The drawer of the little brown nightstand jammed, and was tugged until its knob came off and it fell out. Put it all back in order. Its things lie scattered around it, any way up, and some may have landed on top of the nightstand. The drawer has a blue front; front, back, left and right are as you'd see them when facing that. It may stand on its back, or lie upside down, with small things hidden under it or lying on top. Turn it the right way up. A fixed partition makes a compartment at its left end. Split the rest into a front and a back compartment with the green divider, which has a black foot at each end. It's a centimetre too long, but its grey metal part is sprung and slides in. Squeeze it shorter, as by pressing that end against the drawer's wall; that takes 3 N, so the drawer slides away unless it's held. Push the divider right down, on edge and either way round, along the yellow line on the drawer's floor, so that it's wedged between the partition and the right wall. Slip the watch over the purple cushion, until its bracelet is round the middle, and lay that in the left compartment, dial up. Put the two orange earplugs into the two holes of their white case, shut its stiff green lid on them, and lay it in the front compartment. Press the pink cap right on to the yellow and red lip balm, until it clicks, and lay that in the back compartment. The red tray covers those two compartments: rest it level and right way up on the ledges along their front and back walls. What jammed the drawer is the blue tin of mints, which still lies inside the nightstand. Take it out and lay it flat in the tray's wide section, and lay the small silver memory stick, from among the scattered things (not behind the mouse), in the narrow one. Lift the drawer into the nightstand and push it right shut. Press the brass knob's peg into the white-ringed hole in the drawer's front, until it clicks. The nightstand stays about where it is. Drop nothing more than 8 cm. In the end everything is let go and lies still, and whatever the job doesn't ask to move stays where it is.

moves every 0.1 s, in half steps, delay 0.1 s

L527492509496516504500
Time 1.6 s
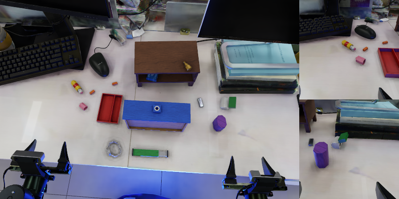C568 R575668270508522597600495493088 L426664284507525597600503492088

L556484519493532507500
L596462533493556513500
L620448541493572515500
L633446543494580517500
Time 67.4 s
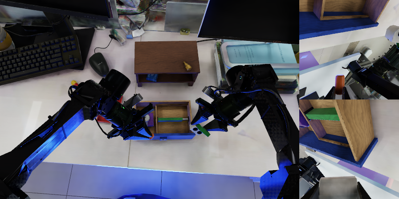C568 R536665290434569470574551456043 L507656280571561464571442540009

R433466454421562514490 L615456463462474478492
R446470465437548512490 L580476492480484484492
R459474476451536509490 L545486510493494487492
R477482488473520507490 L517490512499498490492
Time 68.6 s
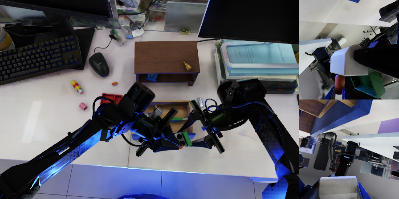C568 R525660283419550468549525416043 L523653276580548464560445558009

L502494500
hold
hold
L498498502503504508492
L498496504505508514492
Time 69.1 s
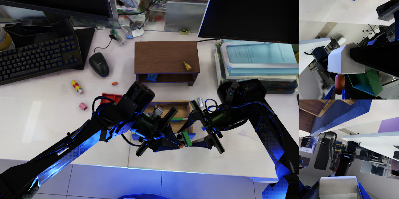C568 R525660283419550468548525416043 L524650276579549463561444556009

L496506502503506514492
L494516501501502510492
L496518502501500506492
L500518504
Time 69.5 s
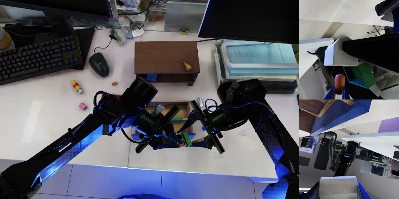C568 R525660283419550468548525416043 L523651276577552462564446555009

L501520506
L503520508
L503520508
L503522508
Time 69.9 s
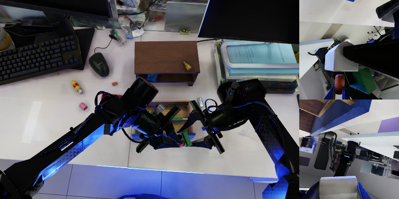C568 R525660283419550468548525416043 L524652277577552462564446555009

L503518508
L501514506
L498512504
L498510504
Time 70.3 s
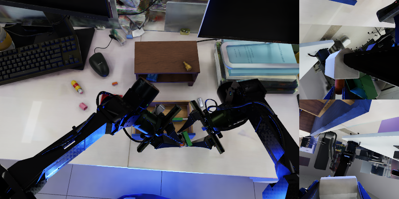C568 R525660283419550468548525416043 L524653277576552462564446555009

L500510504
L500510502
L498510504
L498508504
L500506502
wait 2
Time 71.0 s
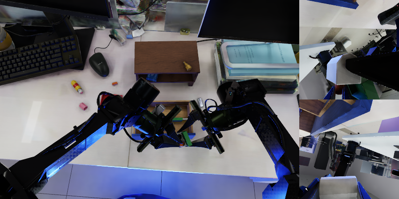C568 R525660283419549468548525416043 L524654277576553462565446554009

hold
L500500500498500500514
L500500500498500500509
L500500498498500500505
hold
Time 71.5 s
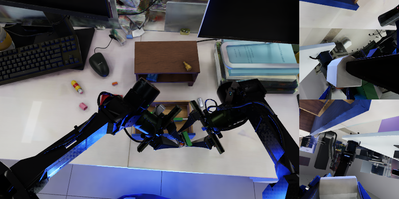C568 R525660283419549468548525416043 L524655278576553462565447554017

hold
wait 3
L492484497
L483472494502502500500
L450464523526516499514
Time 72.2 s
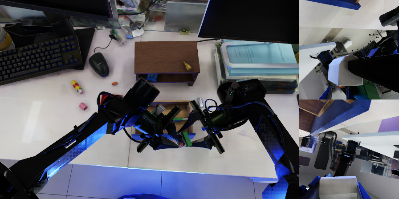C568 R525660283419549468548525416043 L523653277575554462565448555017

L423464556550530497514
L403500582566540502508
L400534584573548505500
L400550584575552505500
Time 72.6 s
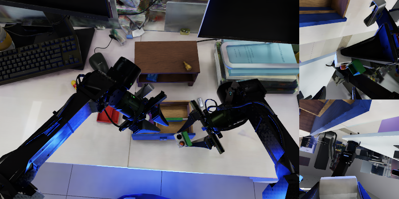C568 R525660283419549468548525416043 L507649292569565469572433519031

L402548586577552503500
L404548590577552503500
L407548593579552504500
L409548593579552504500
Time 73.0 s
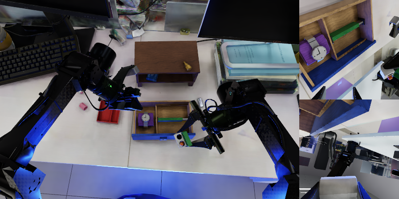C568 R525660283419550468548525416043 L489657309561577484570437465031

L409546595579552502500
L409550597577552503500
L409550599577552503500
L415560595575550503500
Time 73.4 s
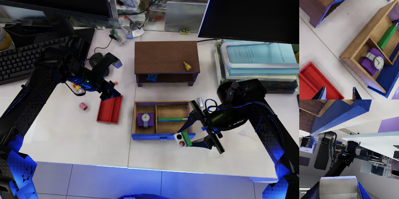C568 R525660283419550468548525416043 L469667329559580506550469419031

L420570590573548503500
L442560570557538503500
L465544550542530500500
L488518525524518500500
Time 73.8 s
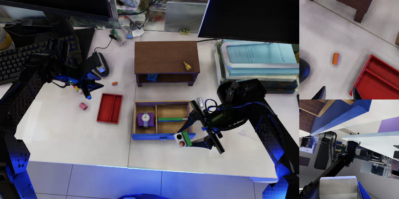C568 R525660283419550468548525416043 L457678341560578519533497406031

L501506510512510499500
L504500502504504498500
L504500500
L504500500
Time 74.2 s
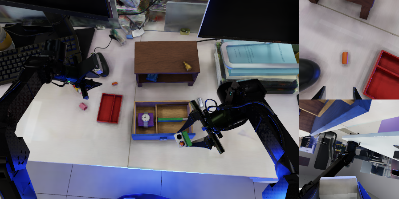C568 R525660283419550468548525416043 L457678342561577520530500405031

L504500500
hold
hold
hold
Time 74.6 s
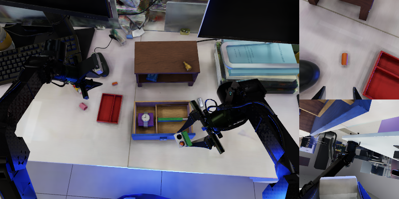C568 R525660283419550468548525416043 L457678342562576520530500405031

L510514501
L518526504
L533540509
L537546510
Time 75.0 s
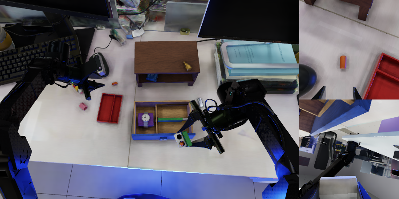C568 R525660283419550468548525416043 L462684342563576519528500404031

L531542511
L523534512
L513522513
L507516509
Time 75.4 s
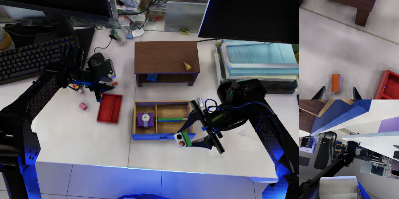C568 R525660283419550468548525416043 L468690343563576518528500404031

L501508508
L497502506
L494502505500498504470
L494500505500498504470
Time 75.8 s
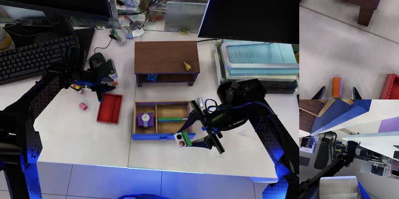C568 R525660283419550468548525416043 L468690344563576518528500404013

L496500504500498502484
L496502502500498502492
L496502502500498502492
L498500502500498502492
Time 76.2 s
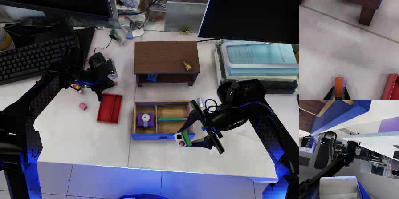C568 R525660283419550468548525416043 L467691344562576519529500404009

hold
hold
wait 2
R476478502 L498486500
R452456505500496500490 L500470498
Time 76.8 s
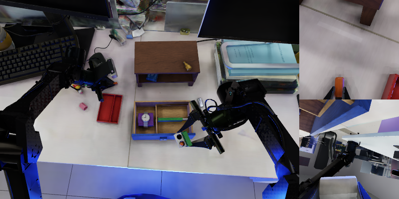C568 R524659283419550468548524416043 L467690344561577519529501404009

R404462509502494500490 L505442473483490496492
R371480512500494498490 L510416453467478493492
R355516518500494500490 L517416422443460489492
R358538524498496500490 L518430398425448489492
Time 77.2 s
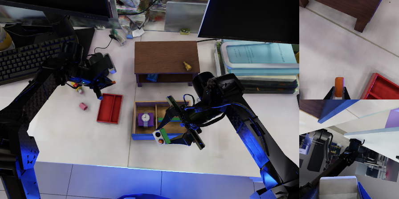C568 R502655284423553464555526421043 L468678338560579514542484411009

R390532523 L519440384415442490492
R417514518500500500490 L519442382412440488492
R457500512 L521438381412438486492
R485504508 L521436383412436486492
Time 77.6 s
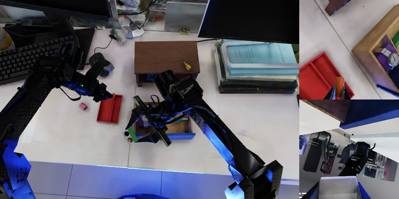C568 R485659286424553462557526422043 L470668318560580496568446451009

R498506504 L521434383412438488492
R499504506 L523432385412438488492
R498504504 L523432385412438488492
R498504504 L523432387412438488492
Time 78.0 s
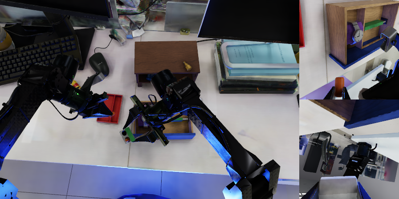C568 R485659286424553462557525421043 L473655294569570481572434522009

L540450414427448489492
L557468440439458490492
L546490475465476491492
L528500499483488492492
